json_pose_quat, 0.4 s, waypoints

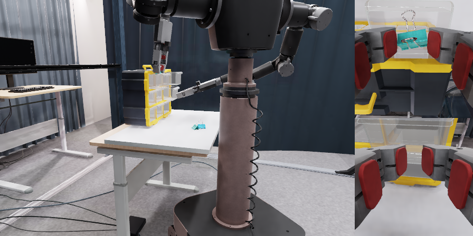R 595 4 143, 54 77 -35, 81 -58 -3, 26. L 426 202 306, 10 10 -99, -72 70 0, 40. Camera -808 679 355, 88 -42 -23, -43 -90 0
{"right": {"position": [0.595, 0.004, 0.143], "rotation": [0.271, -0.734, -0.368, -0.503], "gripper": 0.026}, "left": {"position": [0.426, 0.202, 0.306], "rotation": [0.067, -0.387, 0.919, 0.026], "gripper": 0.040}}

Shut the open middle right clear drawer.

{"right": {"position": [0.611, 0.023, 0.145], "rotation": [0.271, -0.732, -0.368, -0.506], "gripper": 0.025}, "left": {"position": [0.426, 0.201, 0.291], "rotation": [0.072, -0.384, 0.920, 0.020]}}
